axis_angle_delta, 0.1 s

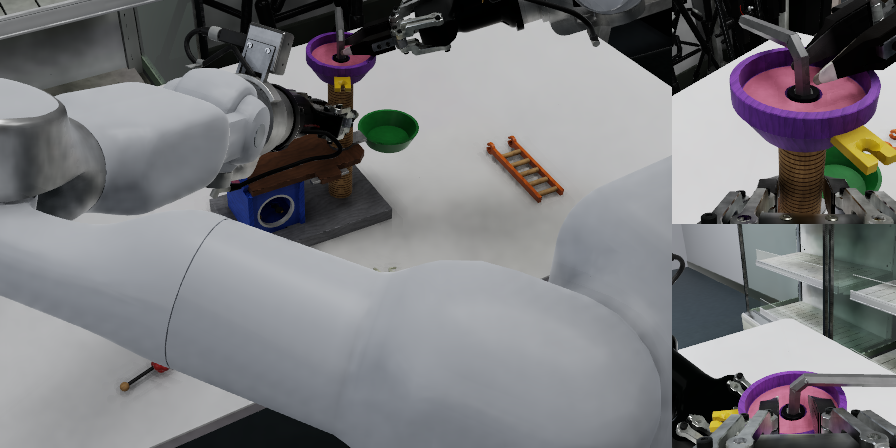R 600 -60 227, 46 83 -32, 86 -51 -7, 21. L 606 -53 136, 43 -75 -49, -87 -50 0, 30. Camera -211 454 807, 64 -39 -66, -52 -85 0

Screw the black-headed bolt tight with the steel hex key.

right position: -1.5 -3.1 1.9; rotation: -0.60 -0.57 0.55 3.1; gripper: 2.1
left position: 0.0 0.0 0.0; gripper: 0.0
